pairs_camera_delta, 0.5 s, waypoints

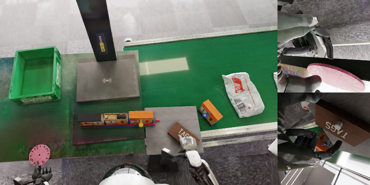R 250 324 1179, 9 40 91, -15 -90 41, 89, tips 23 95 127, 21 197 117, 2 108 56, -15 114 66, -36 110 60. L -618 444 1236, -21 -88 42, 20 -46 -86, 32, tips 21 -110 125, 23 -153 126, 2 -109 60, -15 -115 69, -37 -114 64. Camera 1300, -1 -43 -90

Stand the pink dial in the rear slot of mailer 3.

R: position x=+0 y=+0 z=+0 rotation rx=+0.1 ry=+0.0 rz=+0.0 grip=+2 thumb thumb_x=+0 thumb_y=+0 thumb_z=+0 index index_x=+0 index_y=+0 index_z=+0 | L: position x=-2 y=-6 z=+3 rotation rx=+0.0 ry=+0.0 rz=+0.1 grip=-32 thumb thumb_x=+0 thumb_y=-8 thumb_z=-7 index index_x=+0 index_y=+22 index_z=-9 middle middle_x=+0 middle_y=+0 middle_z=+0
